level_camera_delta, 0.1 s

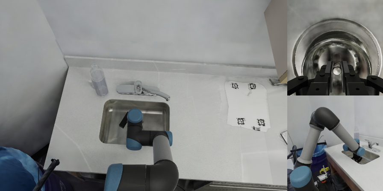R -39 1377 436, 0 100 -1, 49 0 87, 11. Camera 1252, 0 89 45, 100 0 0

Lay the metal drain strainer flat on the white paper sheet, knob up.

R518438496500506500489
